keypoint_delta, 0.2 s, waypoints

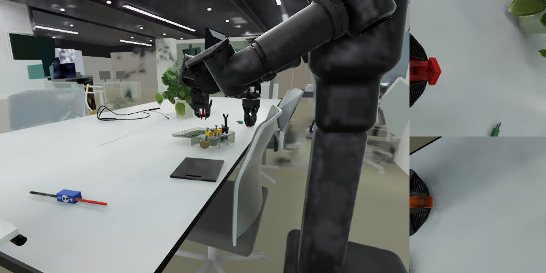R 248 283 1228, 0 100 1, -67 -1 74, 14. L -8 201 1079, 11 66 74, 99 -1 -14, 24. Camera 297, 0 28 96, 100 1 0

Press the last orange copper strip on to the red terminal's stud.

R501498500490501509507501489 L500500500489500502512500498
